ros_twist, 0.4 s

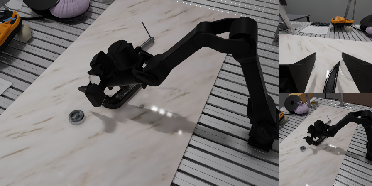R 541 91 99, 91 16 -39, 17 -98 1, 68. Camera 84 564 737, 33 -58 -74, -89 -46 -4

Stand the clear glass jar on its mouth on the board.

twist: {linear: {x: -0.056, y: -0.141, z: 0.043}, angular: {x: 0.04, y: -0.44, z: -0.26}}
gripper: {position: 0.069}
